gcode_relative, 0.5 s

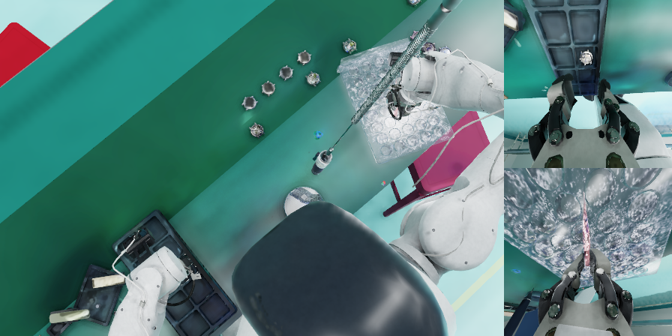R 220 -560 32, 1 -1 -100, -70 -72 0, 9. L 270 184 132, 0 0 -100, -3 -100 0, 42. Camera 184 14 1335, 13 -11 -98, -66 -75 0

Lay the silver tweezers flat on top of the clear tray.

T1 G91 G1 X-0.3 Y-0.2 Z-0.2 A-0.1 B0.2 C-0.2 S28.2
T2 G91 G1 X0.0 Y0.0 Z0.0 A0.0 B0.0 C0.0 S41.1
